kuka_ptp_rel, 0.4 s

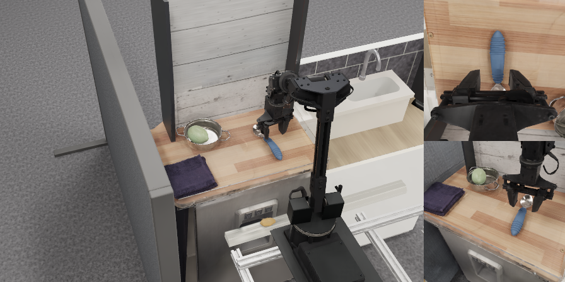R joints -8 10 26 1 55 -15, 296 -44 57, 1 -1 -100, -8 100 -1, 42. Camera -561 416 978, 67 -23 -71, -33 -95 0

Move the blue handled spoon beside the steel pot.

PTP_REL {A1 0.12, A2 4.98, A3 0.21, A4 0.21, A5 -5.36, A6 -0.01}
GRIP(41.2)
